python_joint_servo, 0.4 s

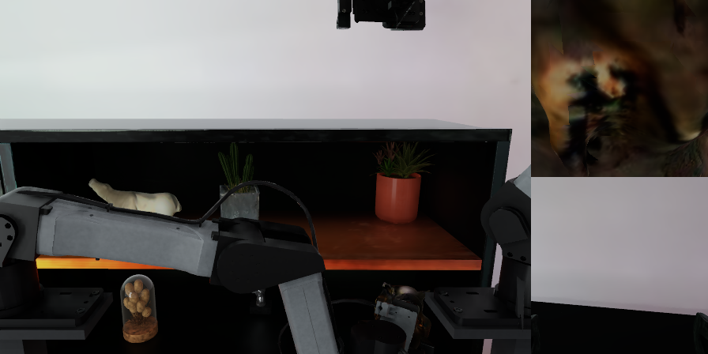R joints 38 58 66 -23 30 8, 310 -176 611, 97 12 -22, 12 -99 -1, 97. L joints -83 192 116 72 -53 0, 205 -240 60, 87 -49 -4, -50 -87 -5, 77. Camera -415 5 494, 98 0 -22, 0 -100 0
right.servo_j([0.664, 1.009, 1.150, -0.395, 0.524, 0.140])
right.gripper.move(0.097)
left.servo_j([-1.442, 3.353, 2.031, 1.256, -0.928, -0.004])
left.gripper.move(0.077)

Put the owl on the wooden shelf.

right.gripper.move(0.098)
left.servo_j([-1.546, 3.240, 1.891, 1.421, -1.115, -0.031])
left.gripper.move(0.036)
